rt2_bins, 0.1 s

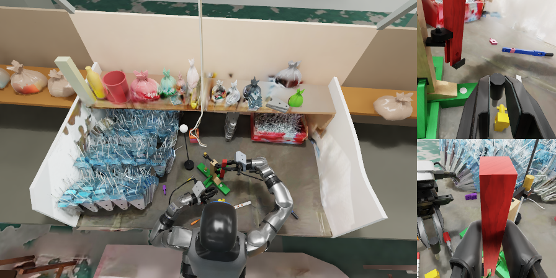R 329 -8 211, -3 97 -23, 100 4 3, 16. L 241 23 129, 50 -84 -19, -83 -53 18, 14. Camera -134 31 1120, 56 4 -83, 7 -100 1

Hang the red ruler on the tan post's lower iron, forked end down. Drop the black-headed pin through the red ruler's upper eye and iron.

0 128 129 128 126 129 128 255 128 128 128 128 128 128 255
